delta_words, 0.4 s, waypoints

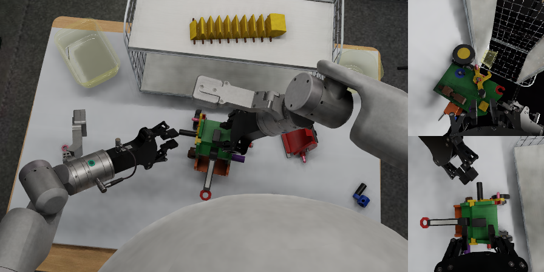R 42 870 295, -49 86 10, 19 0 98, 32. L -67 913 300, 82 35 46, 10 -86 50, 21. Camera 1021, 0 95 32, 100 0 0

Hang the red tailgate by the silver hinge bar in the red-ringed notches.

R right 16 up 19 near 11 tipaway 24 ccw 13 tipright 3 close 1 L away 1 tipaway 0 open 1
